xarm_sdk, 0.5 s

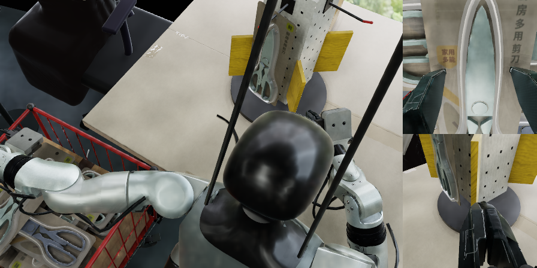R 306 17 165, 70 69 -18, 70 -71 -1, 0. L -78 488 43, 20 1 -98, 7 -100 0, 59. Camera -213 -34 870, 44 27 -86, 52 -86 0
right.set_servo_cartesian([306.3, 17.0, 165.0, -176.6, -79.4, 41.5])
right.set_gripper_position(0)
left.set_servo_cartesian([-78.0, 488.2, 42.5, 179.8, -11.3, 4.0])
left.set_gripper_position(613)

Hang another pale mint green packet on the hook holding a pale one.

left.set_servo_cartesian([-78.6, 487.3, 42.1, 179.8, -11.1, 4.0])
left.set_gripper_position(583)
